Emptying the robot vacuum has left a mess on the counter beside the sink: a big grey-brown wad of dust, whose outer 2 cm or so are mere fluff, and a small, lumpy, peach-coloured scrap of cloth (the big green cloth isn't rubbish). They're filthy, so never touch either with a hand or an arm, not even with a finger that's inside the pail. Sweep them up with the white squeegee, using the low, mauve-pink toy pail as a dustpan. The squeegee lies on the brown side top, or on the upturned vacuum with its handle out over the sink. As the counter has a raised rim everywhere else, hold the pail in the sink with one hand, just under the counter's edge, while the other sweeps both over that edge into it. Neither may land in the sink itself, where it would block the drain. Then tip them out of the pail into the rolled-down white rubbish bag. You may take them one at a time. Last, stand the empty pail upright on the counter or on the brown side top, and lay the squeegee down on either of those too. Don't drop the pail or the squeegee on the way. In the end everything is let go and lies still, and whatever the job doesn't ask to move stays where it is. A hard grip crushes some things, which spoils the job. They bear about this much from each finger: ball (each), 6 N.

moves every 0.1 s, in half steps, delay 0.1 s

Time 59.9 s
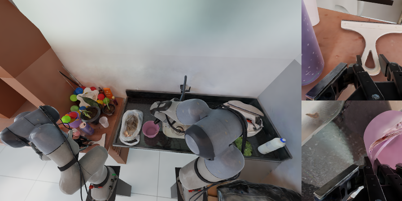C551 R501744383457590507437476426009e552606299 L360774353582552524528500404035e358632322

R505532486495500509491
R503526490495500507491
R501524494497498506491
R498524496497498506491
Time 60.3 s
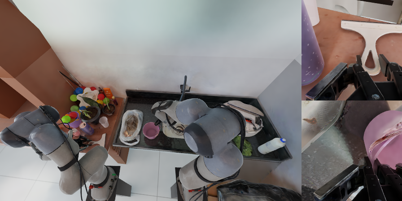C551 R503747382455589506436473428009e552606301 L360774353582552524528500404035e358632322

R498524496497498506491
R496522498496498504491
R496520500
R494518503498498504491
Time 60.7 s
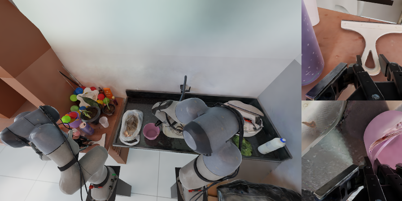C551 R503750381455589505436472428009e551607303 L360774353582552524528500404035e358632322

R494514505499498506491
R493512507501498506491
R493510507
R493508507
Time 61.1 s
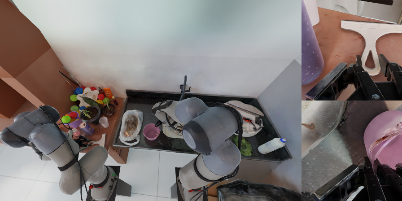C551 R503751380454589505437471428009e551607304 L360774353582552524528500404035e358632322

R493508507
R495508507
R495508507
R494506503
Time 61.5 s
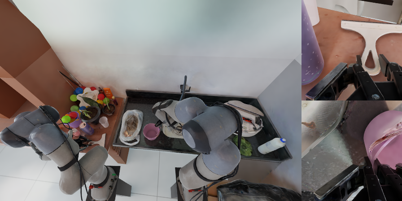C551 R503751381454588505437471428009e551607304 L360774353582552524528500404035e358632322

R492504499
R493504495
R495502492
R497502492
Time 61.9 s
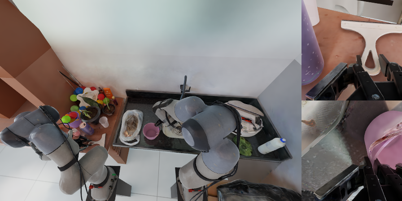C551 R502751382453588505438470428009e551608306 L360774353582552524528500404035e358632322

R499502494
R502502496
R502502496
R504502496
R504502496
R504502496
R504502496
R504502496
R504502496
R504502496
R504502496500500498523 L500502500500500500519
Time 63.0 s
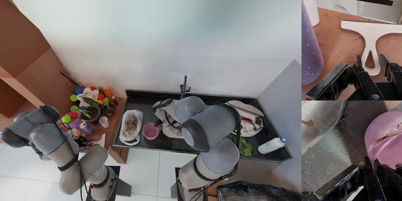C551 R502752382452588505438470428009e551608306 L360774353582552524528500404035e358632322

R504502496500500498523 L498502500500500500519
R504502496500500498523 L500502500500500500519
R500498502500500500512 L498502500500500500513
R497490510
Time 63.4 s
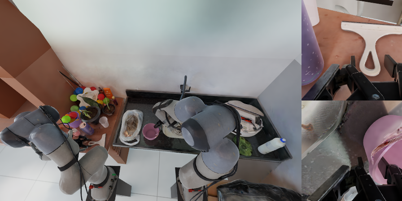C551 R503753380453588503438469428032e550608306 L360774353582552524528500404054e358632322

R495488512
R495488512
R497488512
R497490508
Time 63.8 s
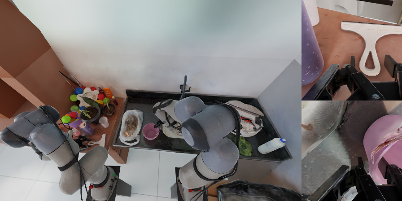C551 R502753380453588504438470428032e550608306 L360774353582552524528500404054e358632322

R500494504
hold
R504490500 L498494498
R506484499 L496486498
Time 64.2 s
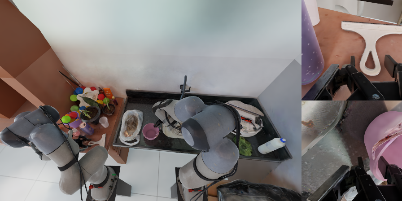C551 R502752381452588504438470428032e551608306 L360774353582552524528500404054e358632322

R512464501 L490464495
R518446502 L485446491
R526418502 L480414484
R532398499 L480390474
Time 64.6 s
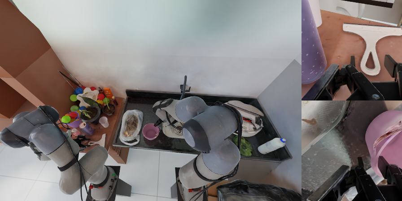C551 R503749383453588504439471427032e552607304 L359771353582551525529500404054e358631321

R532404493 L483390471
R529416487 L492402473
R520448480 L504436476
R512476479 L514464479
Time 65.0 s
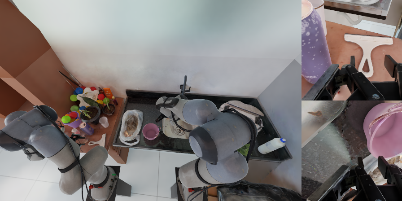C551 R507736385452588505439471426032e555605294 L354757351582551525529501404054e363624316

R508494479 L519486482
R506502481 L519494482
R505502484 L515496485
R505500486 L513496485
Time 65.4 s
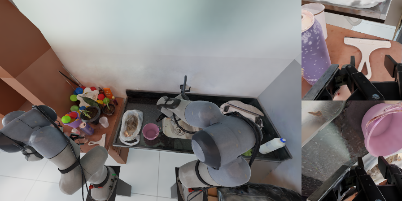C551 R507734384452588505439471427032e556604291 L354755351582551525529501404054e365622315

R503498490 L511494489
R503496492 L505494493
R502494496 L502494498
R502494498
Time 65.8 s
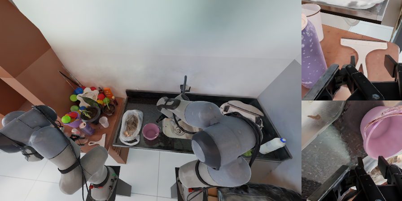C551 R508735383453588504438470428032e556604291 L356754349583551524528499404054e366621314

R502496498
hold
L500504500
L500504500
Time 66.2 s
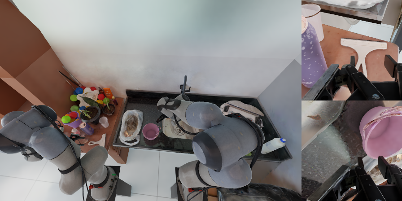C551 R508734383452588504438470428032e557604290 L356754349582552524528500404054e367620313

hold
hold
hold
hold
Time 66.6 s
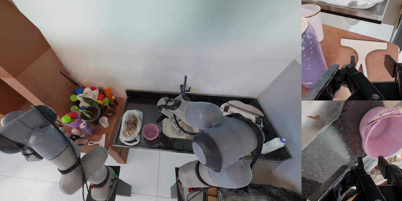C551 R508734383452588504438470428032e557604289 L356754349582552524528500404054e367620313

hold
hold
hold
hold
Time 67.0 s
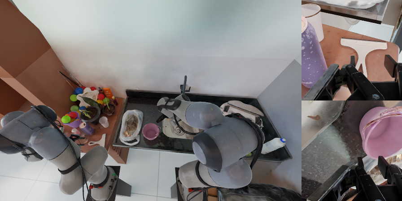C551 R508734382452588504438470428032e557604289 L356754349582552524529500404054e367620313

hold
hold
hold
hold
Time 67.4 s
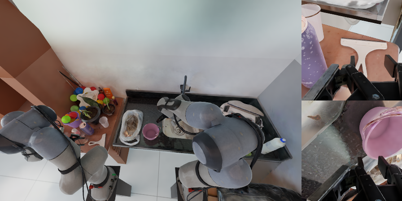C551 R508734382452588504438470428032e557604289 L356754349582552524529500404054e367620313

hold
hold
hold
hold
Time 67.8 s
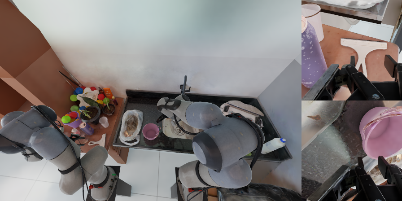C551 R508734382452588504438470428032e557604289 L356754349582552524529500404054e367620313

done
